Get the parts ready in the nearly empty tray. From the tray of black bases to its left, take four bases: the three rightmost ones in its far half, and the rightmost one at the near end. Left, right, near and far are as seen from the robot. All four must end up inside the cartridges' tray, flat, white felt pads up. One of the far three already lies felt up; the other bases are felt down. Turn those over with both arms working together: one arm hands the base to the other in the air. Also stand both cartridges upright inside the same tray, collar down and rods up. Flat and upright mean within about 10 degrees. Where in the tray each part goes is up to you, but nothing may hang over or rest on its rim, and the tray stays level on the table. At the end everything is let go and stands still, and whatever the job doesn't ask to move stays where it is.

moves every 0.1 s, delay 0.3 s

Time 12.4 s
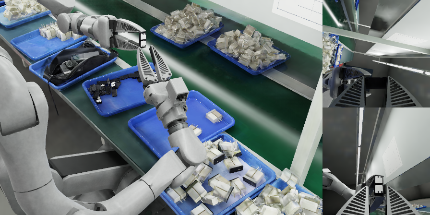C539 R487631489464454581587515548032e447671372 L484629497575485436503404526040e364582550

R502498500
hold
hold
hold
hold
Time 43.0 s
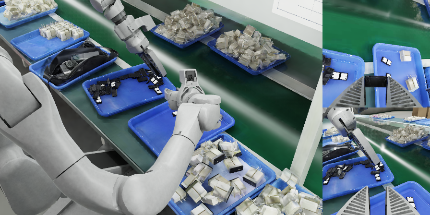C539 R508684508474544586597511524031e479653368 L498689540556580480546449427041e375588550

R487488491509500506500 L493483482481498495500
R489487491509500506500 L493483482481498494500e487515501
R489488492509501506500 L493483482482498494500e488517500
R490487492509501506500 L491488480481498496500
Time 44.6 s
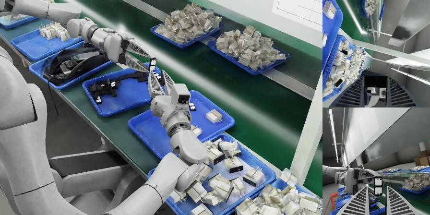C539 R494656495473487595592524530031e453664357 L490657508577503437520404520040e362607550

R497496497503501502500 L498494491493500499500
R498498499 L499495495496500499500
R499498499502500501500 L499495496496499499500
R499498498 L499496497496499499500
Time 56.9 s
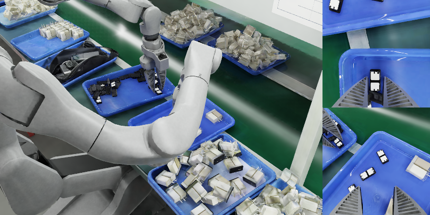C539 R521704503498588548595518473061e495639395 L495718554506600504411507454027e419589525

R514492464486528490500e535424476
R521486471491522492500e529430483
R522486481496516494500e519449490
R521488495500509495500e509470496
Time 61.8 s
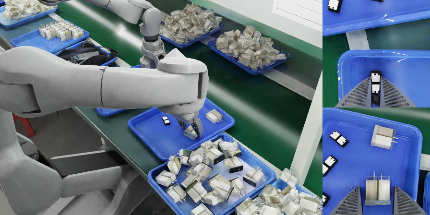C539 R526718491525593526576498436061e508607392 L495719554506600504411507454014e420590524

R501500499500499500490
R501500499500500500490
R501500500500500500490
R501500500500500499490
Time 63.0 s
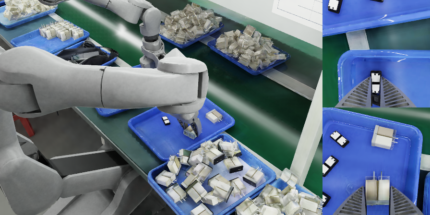C539 R526717491525593526577498436046e508607392 L495718554506600503411507454014e420589524

R499495500e502488503 L500484498
R500490504 L499475494500501500500
R499489503 L499468490500502500500
R499493500 L499473492
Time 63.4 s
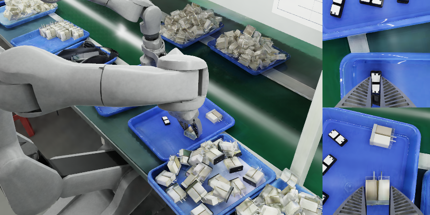C539 R527717490525594525576497436046e508605392 L495715552506600503411507455014e419586524

R500492499 L499485483500504500500
R499489499 L497495470500506500500
R499486500e501485501 L497497464500507500500
R500489501e501485502 L498497477500505500500
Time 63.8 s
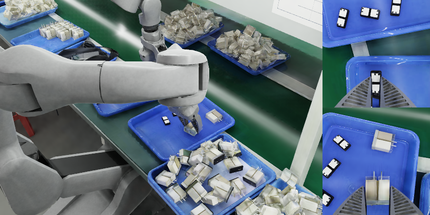C539 R526713491525593526577497436046e508602392 L495706547506600503409507458014e417578526

R502484503502499499500 L499498477500505500500
R501480502503498499500 L498500470500506500500
R502478500503498498500 L497501463500508500500
R502485499 L498501475500505500500
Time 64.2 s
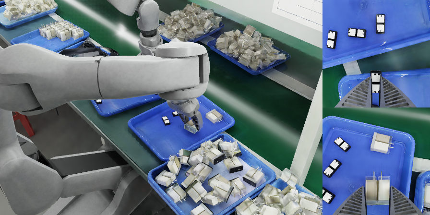C539 R526709491525593526577497436046e509598392 L494705537506600502406507465014e416574526

R503489498503497498500 L498501475500505500500
R504489498505496497500 L498501468500506500500
R503489497506496498500 L497501462500508500500e502501498
R502492498504498499500e498494484 L498500475500505500500e501503500
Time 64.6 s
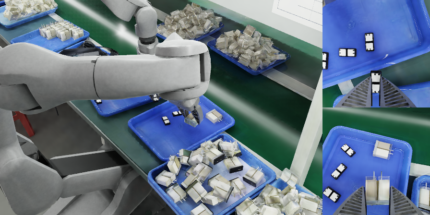C539 R527702491526592530578498438046e509595387 L493706525506600502404507474014e416573525

R503492498505497498500e497496483 L495507476500505501500
R504487501507495496500 L495510471501506501500
R504489498507496497500 L497509467500507500500
R504489498508496497500 L498514477500505500500
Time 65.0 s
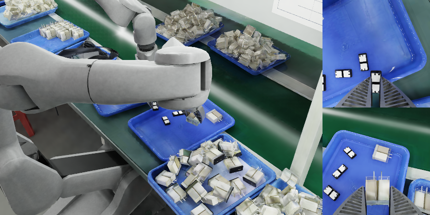C539 R528699490527589537582499442046e508595380 L493706513507600501402507482014e417572524

R504488498508495496500 L498518486500503500500
R503491498506497498500 L498514491
R503490498507496498500 L498513498
R504489498508495496500 L499512501
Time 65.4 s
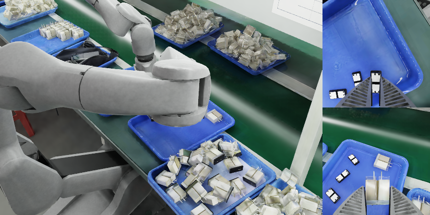C539 R529695490529583548586500449046e505596370 L492710502507600500401507490014e420574521

R503492497506497498500 L499510500
R502492498505497499500 L500507500
R503492499505497498500 L499506501
R503494499505498498500 L499505500
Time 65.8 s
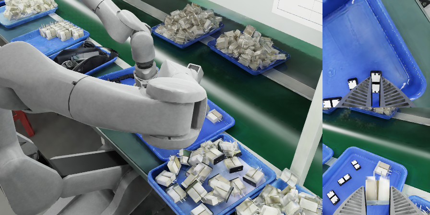C539 R531691489529576558589501455046e501598361 L491715501507600500401507490014e421577521

R502494499505498498500 L500504500
R500497499503498499500 L500503500
R499498498502498500500e496497494 L499503500
R500497499503498499500e495497493 L499504500
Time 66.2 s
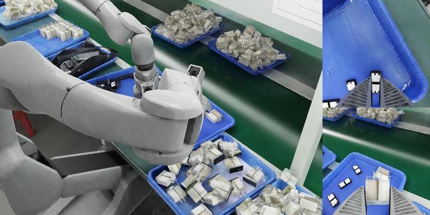C539 R532688489529571564591500459046e498600355 L491716501507600500401507490014e421578520

R506489503504498497500 L499504500
R503493502503499499500 L500503500
hold
hold
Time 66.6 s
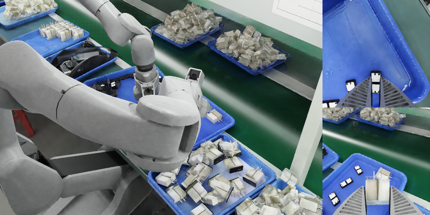C539 R532687488527569567592500462046e496600352 L491717501507600500401507490014e421579520

hold
hold
hold
hold
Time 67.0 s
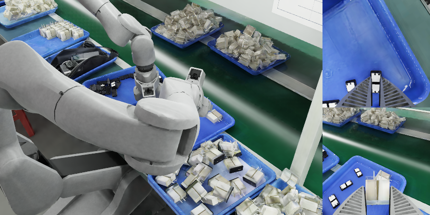C539 R532686488527568569593501462046e495600351 L492717501507600501401507490014e422579520

hold
R500499500501500499500 L499499499500501500522
R499498501 L499498499500501500522
R498498501502500499500 L500495500500500500513
R498498501502501498500 L501492502
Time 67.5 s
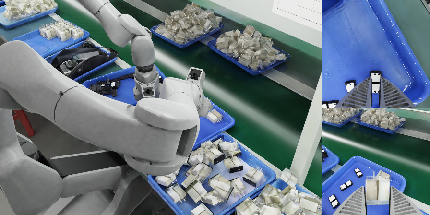C539 R532686488527567569593501462046e495600351 L491718501507600501401507490018e422579520

R497499501503501498500 L500484501
R496498502503500498500 L500477500
R496498501503500498500e498496497 L504469502497495500500
R497496502504500497500e498495497 L507463504493491500500
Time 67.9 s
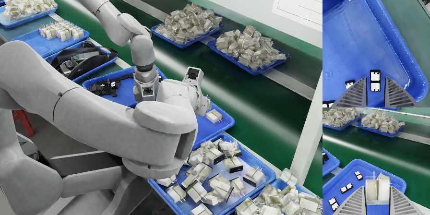C539 R532684489529564571593500462046e494601350 L491716501507600501401507491034e421578521

R502486507505500496500 L507471506494492499500
R499489506505501496500 L508476506491490499500
R496493504505501496500 L510475504487487500500
R493495504505500496500 L513475507486485500500
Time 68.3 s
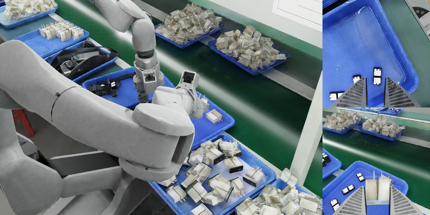C539 R530684490531560574593499462046e493601348 L492705501506600495401506484034e418573523

R494495503506500496500e500497500 L511478505486485500500e487509516
R494495503506501497500e501496501 L511479505486485500500e487510515
R498485508507500495500 L508482506486484501500
R496488507507500495500 L510481506486484501500
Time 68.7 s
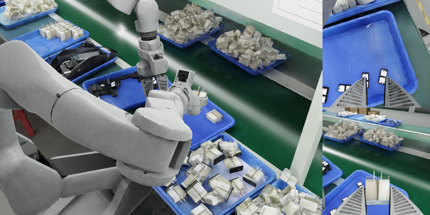C539 R528681492534553578592496462046e492602347 L497695502509597479406502467034e413572528

R493496504506500496500 L510479506486485500500
R492497504505500496500e506499507 L510479506486485500500
R492497503505500496500e507499508 L510480506486484501500
R493493505506500496500 L510480506486484501500
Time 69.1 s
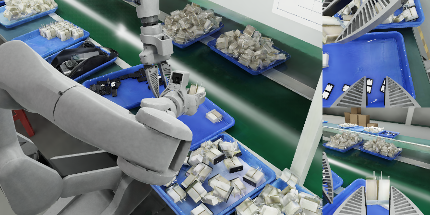C539 R527676494538542582592494461046e492602347 L501686504515592463415493448034e409575533

R493495504506500496500 L510479506486485501500
R493496504506500496500 L510479507486485500500
R493496504505500497500 L510480506486485500500
R493497504505500497500 L510481507486485501500
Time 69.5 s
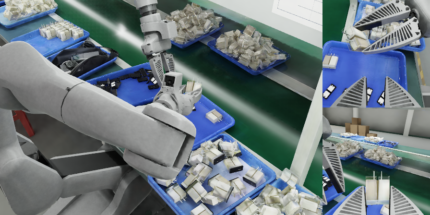C539 R525673496540532586591491460046e494602350 L506677505525583449427481434034e405577536

R494496504505500496500 L510481506486486501500
R495500502503500498500 L505489505491491501500
R496501501502500499500 L504492504493492501500
R498498502 L506488502493492500500
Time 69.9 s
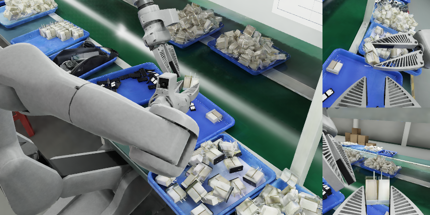C539 R523670498542523588591489459046e496605353 L510668507536571440442467426034e402580539

R498499502502500499500 L504489503493492500500
R498498502 L503492502494494500500
R498500500 L501496502496496501500
R499498501501500499500 L501495501497497501500
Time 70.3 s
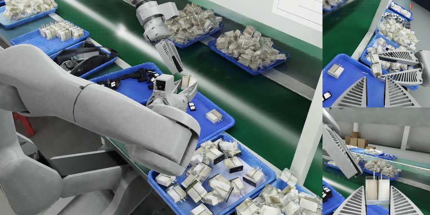C539 R521670498543519588590488459046e497606355 L513664508543565437451459423034e399581541

R499498501 L502494501497497500500
R499499501502501499500 L502494501496496500500e495506503
R499499501 L502495501496496500500
R497501501 L501497500496497501500
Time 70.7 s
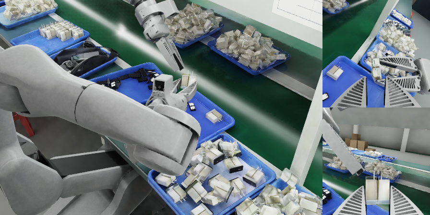C539 R521669499543518589590488459046e498607355 L514662509547561436455454423034e397582542

R498499501 L501497500497497501500
L500497500
L499498500
hold
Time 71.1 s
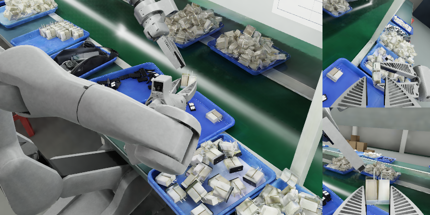C539 R521669499544516588590488458046e498608356 L515660509550559436459451423034e396584543

hold
L500498499
L500498499
hold
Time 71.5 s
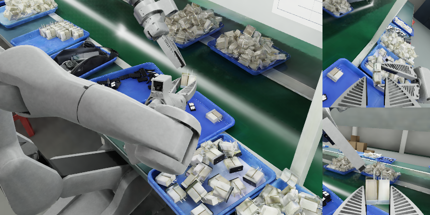C539 R521669499544516588590488458046e498608356 L515660510550558436460451423034e395584543

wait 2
L503502495500501500500
L506505491
L509509488500502500500
L509511488
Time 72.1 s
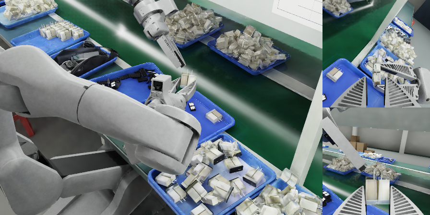C539 R521669499544516589590488458046e498608357 L515660509550558436460450423034e396584543

L508511489
L506510492
L506508493
L505506494
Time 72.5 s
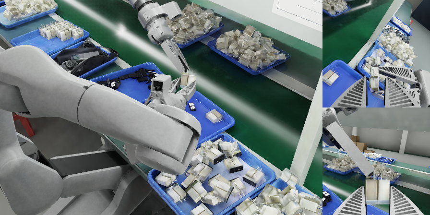C539 R521669499544516589590488458046e498608357 L518662505549558435459450424034e400585541

L503504496
L503503497
L503503497
L504503497
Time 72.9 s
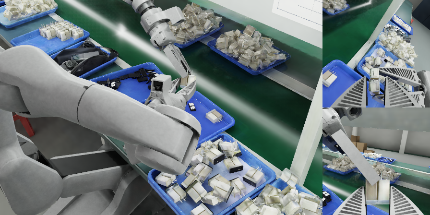C539 R521669499544516589590488458046e498608357 L520665502549558435459450424034e402587540

L504503497
L503503497
L502502498
hold
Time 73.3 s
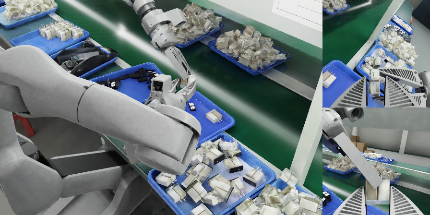C539 R521669499544516589590488458046e498608357 L521666501549558435459450424034e402587540

hold
hold
L500500500499500499495
L500500500499500499495
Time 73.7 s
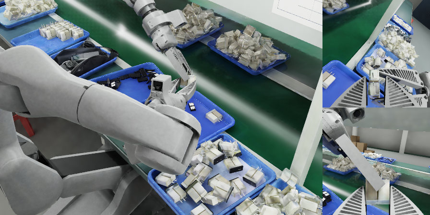C539 R521669499544516589590488458046e498608357 L521667500549558435459450424034e403588539

L500501501500500500490
L500500500500500500490
L499500500500500500490
L499500500500500500490
L500499499500500500490
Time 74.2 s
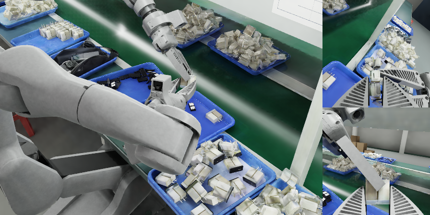C539 R521668499544516589590488458046e498608357 L522667500549558435458450424023e403588539

L500499499500500500495
R500500499500500500539 L500500500500500500495
R500500498500500500539 L501500501500500500495
R499500496500500500524 L502501504500500500505
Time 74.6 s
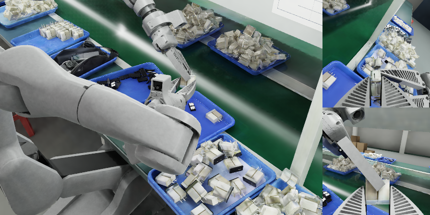C539 R520668499544516589590488458046e498608356 L522667501549558435458450424019e403588539

R497499494 L503502506
R495498490 L503505512
R494497486 L503506516502500500500
R503501480498502502500 L492514513506500499500
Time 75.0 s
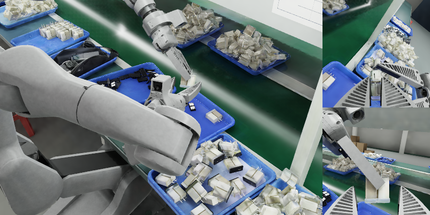C539 R520668498544516589590488458083e497608355 L522667501549557434458449425019e403588539

R512505476495504505500 L480520507510500498500
R515502481496504504500 L478519505508499498500
R520501490496505505500 L479520497508499498500
R524508493494506507500 L479525491510499498500
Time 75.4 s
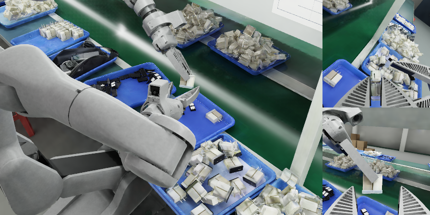C539 R519670492544520588590489457083e493607349 L520671505549560437458454422019e402589540

R524508495493506507500 L477526486511500498500
R515504497496504504500 L485517491506500498500e481512507
R510503503496503504500 L487517488506500498500e485514505
R512509505494505506500 L484527486510499499500
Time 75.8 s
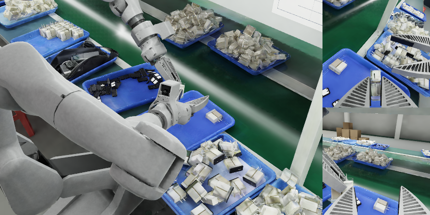C539 R527674487548531582587493451083e489605344 L512680503552567447457467416019e390591546

R513509508493505506500 L480530480511500499500
R506506506496503504500 L487518487507500499500
R506506507496503504500 L487520486506500499500
R509511509493505507500 L487525485509500498500
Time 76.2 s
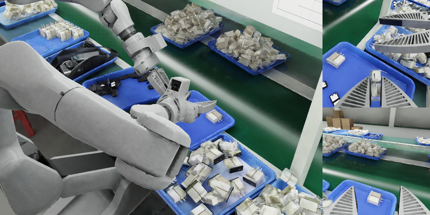C539 R533678487551542575584496446083e492602347 L507687497555571456457479412019e384595548

R508513511492505507500e522484533 L484529479510500499500
R504508508495503504500 L490518487506500499500e498516499
R507507514494504505500 L490521487504501499500e498520498
R511514517491507509500 L489531489507500499500
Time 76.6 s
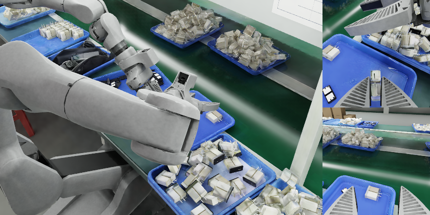C539 R536682489551552568580499440083e498599356 L502696491556575465457490410019e381600548

R505511513493504505500 L490523490504500500500
R504514512492504506500 L496516494
R507521516490507511500 L500517500
R509520523489508511500 L500517499
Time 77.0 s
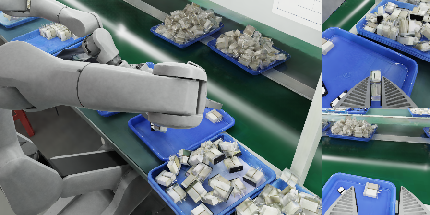C539 R539686495551563559575500434083e505594369 L498704486557576471457498410019e381606548

R508523522488508511500 L500513500
R507523520489507509500 L500509500
R506521516491505508500 L500506501
R503519512493504507500 L501504501
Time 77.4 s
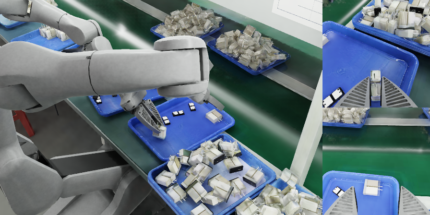C539 R543693501546577543567501426083e508591386 L497710485557577471457498410019e382609547

R502512508495503504500 L501503501
R500512505497501502500e497500516 L500503500
R499512502e498500509 L500503501
R500510501 L500503501
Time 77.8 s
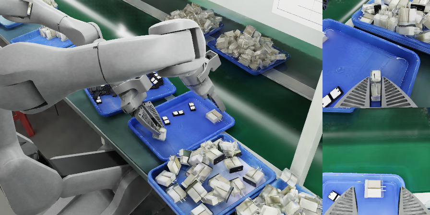C539 R546700507540586530561499421083e508592403 L497712485557576471457498410019e382610547

R501507501 L500502501
R501508499 L500502501
R501507500 L501502501
R501507500 L501502501
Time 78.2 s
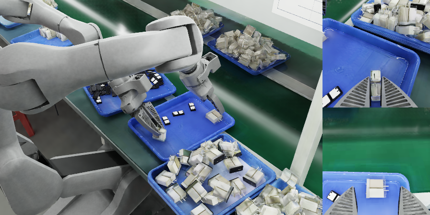C539 R546703509539587529561499421083e507593408 L497712485557576471457498410019e382611547

R501507500500501501500
R501507500e499498506
R500505499e499497505
R501499502
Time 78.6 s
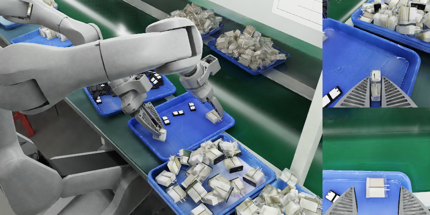C539 R546706509539588528560499420083e507594408 L497713485558576471457499410019e382611546

R502497502
R502498501
R502498501
R501498501
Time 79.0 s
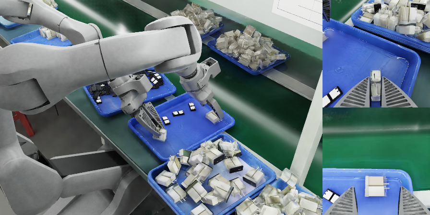C539 R546708508538588528560499420083e507594409 L497713485558576471457499410019e382611546

hold
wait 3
R500504500 L499500501501500500516
R501508501499499500500 L499499501501500500516
R501511501 L498497501500500500510
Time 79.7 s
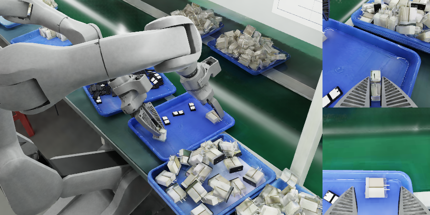C539 R546707509539588528560499420083e507594409 L497713485558576471457499410019e382611546

R499513499 L497496501
R499513498 L496493502
R499512499 L496491502
R500508500 L498492504
